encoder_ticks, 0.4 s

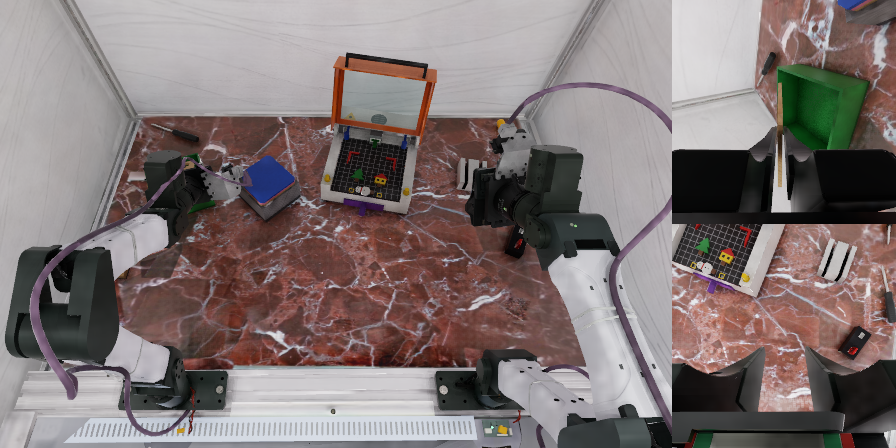R joints 1 58 57 -38 -8 -6, 297 -279 230, 77 15 -62, 18 -98 -1, 43. L joints -3 88 43 13 -1 77, 432 327 134, 86 -2 -51, -50 -21 -84, 5. Camera -120 2 857, 51 -1 -86, 0 -100 1
2056,2709,2698,1620,1958,1985,43,2019,3046,2542,2201,2041,2919,5

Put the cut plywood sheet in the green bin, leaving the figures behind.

2056,2709,2698,1620,1958,1985,44,2024,3059,2556,2180,2042,2917,0
